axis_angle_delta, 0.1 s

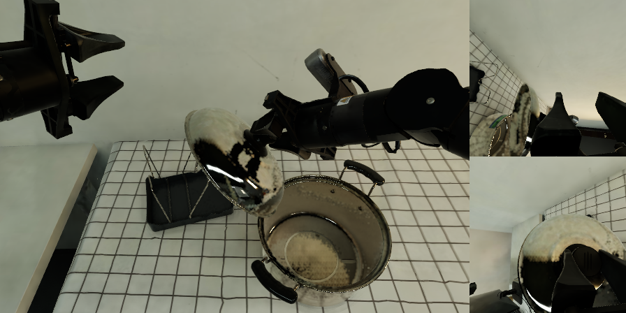R 354 -26 276, 50 65 -57, -1 -66 -75, 36. L 337 169 415, 82 -50 -28, 12 -32 94, 46. Camera 26 10 579, 68 4 -73, 0 -100 -5

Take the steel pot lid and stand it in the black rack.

right position: 1.3 1.4 2.7; rotation: 0.98 0.00 -0.22 8.5; gripper: 0.0
left position: 1.7 -0.5 -0.3; rotation: -0.88 0.45 0.17 6.7; gripper: 4.5
